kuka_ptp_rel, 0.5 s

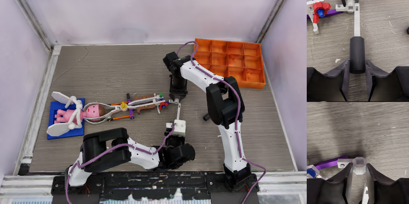R joints 27 128 102 -57 6 33, 382 -109 31, 16 -3 -99, -12 -99 1, 23. L joints -80 119 58 25 -65 -36, 218 -97 43, 95 -18 -26, -17 -98 4, 24. Camera -162 -9 962, 49 1 -87, -1 -100 -2

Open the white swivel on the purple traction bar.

R: PTP_REL {A1 0.16, A2 -0.40, A3 -0.65, A4 0.57, A5 0.18, A6 -0.35}
R: GRIP(19.7)
L: PTP_REL {A1 -0.04, A2 0.18, A3 -0.47, A4 1.31, A5 -0.09, A6 0.69}
L: GRIP(0.0)
